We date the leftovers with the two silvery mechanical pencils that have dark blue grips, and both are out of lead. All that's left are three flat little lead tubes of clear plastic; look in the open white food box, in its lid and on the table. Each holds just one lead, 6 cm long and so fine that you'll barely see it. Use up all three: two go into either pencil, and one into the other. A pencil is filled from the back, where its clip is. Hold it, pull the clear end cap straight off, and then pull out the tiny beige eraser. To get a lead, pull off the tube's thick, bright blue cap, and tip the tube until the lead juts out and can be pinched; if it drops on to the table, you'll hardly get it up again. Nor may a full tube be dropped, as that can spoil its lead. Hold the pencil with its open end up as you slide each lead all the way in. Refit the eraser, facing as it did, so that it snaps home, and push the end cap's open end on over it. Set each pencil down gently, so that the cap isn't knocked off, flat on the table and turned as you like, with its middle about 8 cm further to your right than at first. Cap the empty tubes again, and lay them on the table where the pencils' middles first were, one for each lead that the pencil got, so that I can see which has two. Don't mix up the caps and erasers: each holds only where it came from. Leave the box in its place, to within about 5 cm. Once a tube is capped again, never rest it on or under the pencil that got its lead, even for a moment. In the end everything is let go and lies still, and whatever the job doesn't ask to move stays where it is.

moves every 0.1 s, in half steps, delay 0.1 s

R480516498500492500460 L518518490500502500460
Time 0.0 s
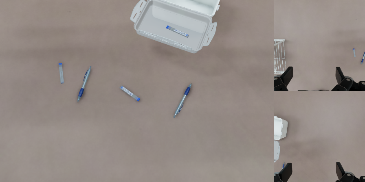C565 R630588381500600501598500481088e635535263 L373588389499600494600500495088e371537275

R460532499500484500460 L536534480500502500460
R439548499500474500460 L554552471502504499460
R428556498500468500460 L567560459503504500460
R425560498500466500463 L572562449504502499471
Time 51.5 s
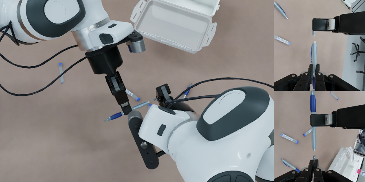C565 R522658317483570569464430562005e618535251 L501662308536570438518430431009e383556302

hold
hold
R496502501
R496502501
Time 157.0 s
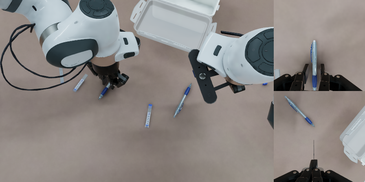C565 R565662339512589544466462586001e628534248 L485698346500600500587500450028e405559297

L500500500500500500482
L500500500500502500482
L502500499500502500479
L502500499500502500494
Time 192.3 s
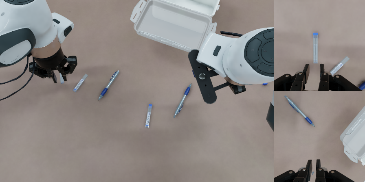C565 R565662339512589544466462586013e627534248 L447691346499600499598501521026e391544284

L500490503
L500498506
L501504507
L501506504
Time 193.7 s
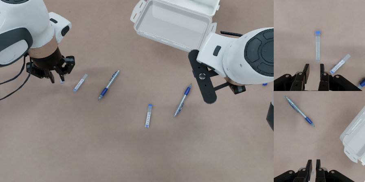C565 R565662339512589544466462586013e627534248 L446690345499600499598501520026e390543282

L505498506
L504500505
hold
hold
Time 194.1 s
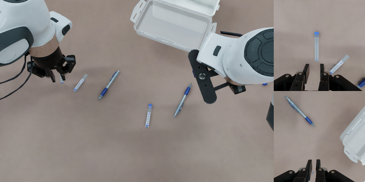C565 R565662339512589544466462586013e627534248 L446689346499600499598501520026e390543282

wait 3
L498512510
L497524518
L497526521
L495532525
L492532525
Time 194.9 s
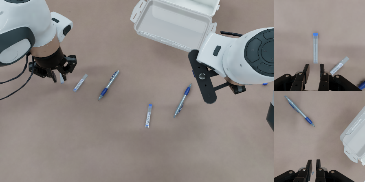C565 R565662339512589544466462586013e627534248 L447692347500600499598500521026e391544285

L492528525
L491524523
L490520519
L492516515
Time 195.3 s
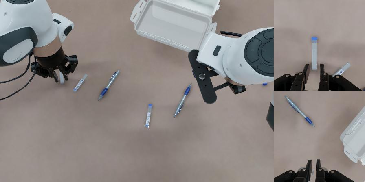C565 R565662339512589544466462586013e627534248 L447696349501600498598500522026e392547288

L492514512
L491510511
L492508509
L492506509
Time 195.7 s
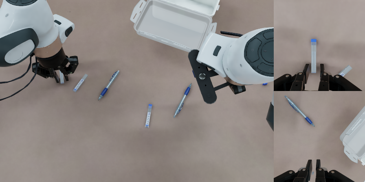C565 R565662339512589544466462586013e627534248 L447697350501600498598500522026e392548290

L492506509
L492506509
L491506508
L491506508
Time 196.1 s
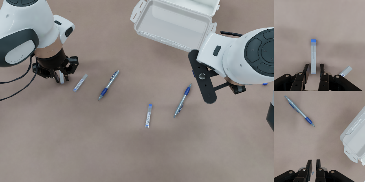C565 R565662339512589544466462586013e627534248 L447698350501600498598500521026e392548290

L491506508
L491504508
L492504509
L492502509
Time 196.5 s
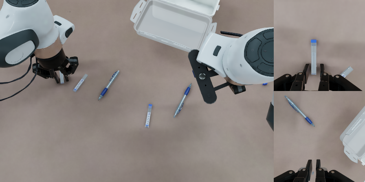C565 R565662339512589544466462586013e627534248 L447699350501600498598500521026e392548291

L492502509
L494502505
hold
hold
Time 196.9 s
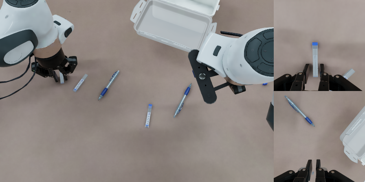C565 R565662339512589544466462586013e627534248 L445699351500600499598500520026e392549291

hold
hold
hold
hold
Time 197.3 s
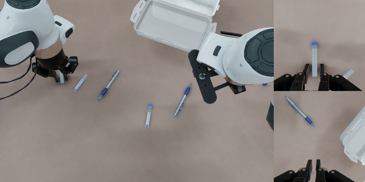C565 R565662339512589544466462586013e627534248 L446699351499600500598501520026e393549291

L499500498499500498487
L499500498499500498487
L499500498499500498484
L497500497499500498495
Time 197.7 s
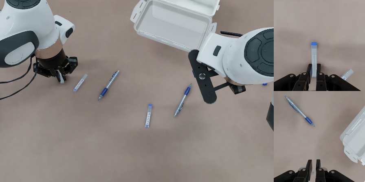C565 R565662339512589544466462586013e627534248 L446699351499600500598501520013e393549291

hold
hold
hold
hold
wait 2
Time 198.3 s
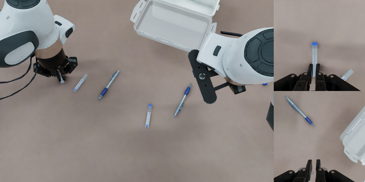C565 R565662339512589544466462586013e627534248 L446699351500600500598500521010e393549291

hold
L500500494
L502500496
L502500496
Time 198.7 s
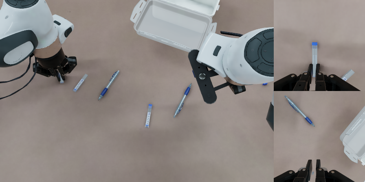C565 R565662339512589544466462586013e627534248 L446699351500600500598500521010e393549291

L502500496
L502500496
L502500496
L502500496
L502500496
L502500496
L502476496
L502450496
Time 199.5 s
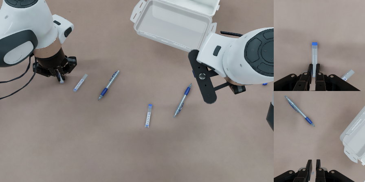C565 R565662339512589544466462586013e627534248 L446699351500600499598500521010e392548290

L506422492499506498500
L508396488499510498500
L505394488499510498500
L517404473496520493500
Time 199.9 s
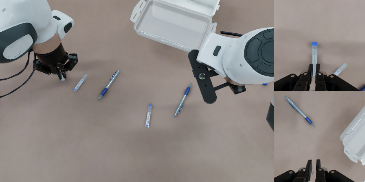C565 R565662339512589544466462586013e627534248 L448692351503600498598497518010e391546288

L529422460493530488500
L541440450490538482500
L547450447489540481500
L550454448489542481500
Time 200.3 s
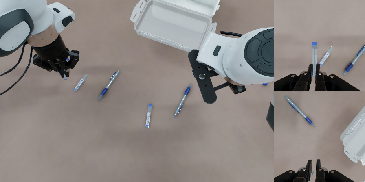C565 R565662339512589544466462586013e627534248 L454683345511599492599489504010e388542281

L551454449489542481500
L551450449488544479500
L554448452488544479500
L558446454488544479500
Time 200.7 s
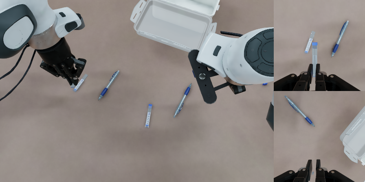C565 R565662339512589544466462586013e627534248 L462679337520596482596477483010e387541280

L560444457486544478500
L565444456486544478500
L566446457485544476500
R477500488504496507500 L569450458485544476500
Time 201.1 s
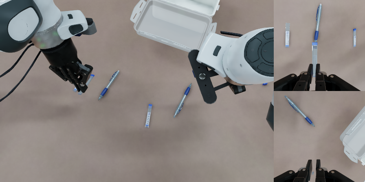C565 R565662339512589544466462586013e627534248 L470674329526592471586464464010e387541280

R452498477507494512500 L570454456484544474500
R431498464511494517500 L569460461484542477500
R422500453513494518500 L567464465484540477500
R427500454511494517500 L559468474486532480500
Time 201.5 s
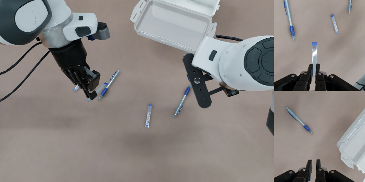C565 R558661337505588547465457584013e627534248 L478669321528587460572453449010e387541281

R427500454513494518500 L558468475485530479500
R423498455513494518500 L556468474483532480500
R430498460513496518500 L552468475486530483500
R424496459511496519500 L555466475485530482500
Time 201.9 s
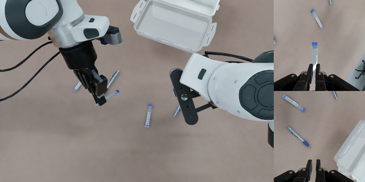C565 R547661330496585553466449579013e625534247 L484666316529582450558444441010e388544285

R417494460512494521500 L556466474485532482500
R419494466511494519500 L550470476486530483500
R414494466511494519500 L552470475486530483500
R411494465511494519500 L552472475487532485500
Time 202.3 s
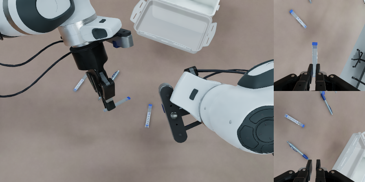C565 R537661324486581558468441574013e623534247 L490662311529576442544435438010e388547290

R415494467511494519500 L549474474488532486500
R420494470511496517500 L537482485492524491500
R433494476509498514500 L523490496497516497500
R442494484509498511500 L511496504500510500500
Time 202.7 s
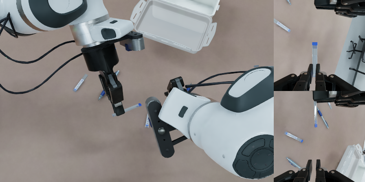C565 R526660318477576560471435570013e621535249 L496659306528570434531429437010e390550294

R450494487508500509500 L504496507500508503500
R458494491508500509500 L501496507501506504500
R464494491506500508500 L501496507501506504500
R468494493508500506500 L504498507
